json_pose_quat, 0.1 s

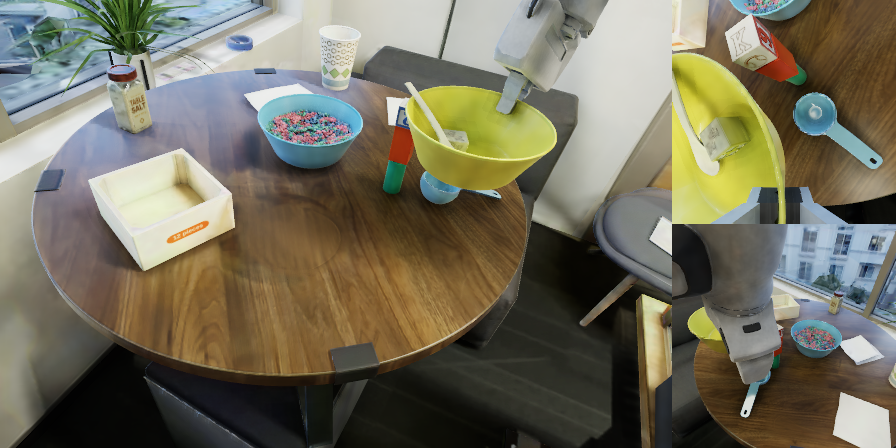R 456 -33 176, 8 41 -91, -16 -90 -41, 2. Camera 404 527 410, 33 -66 -67, -85 -51 9
{"arm": {"position": [0.456, -0.033, 0.176], "rotation": [0.210, -0.974, 0.085, -0.023], "gripper": 0.002}}

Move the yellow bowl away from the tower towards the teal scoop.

{"arm": {"position": [0.458, -0.081, 0.200], "rotation": [0.212, -0.973, 0.085, -0.020], "gripper": 0.000}}
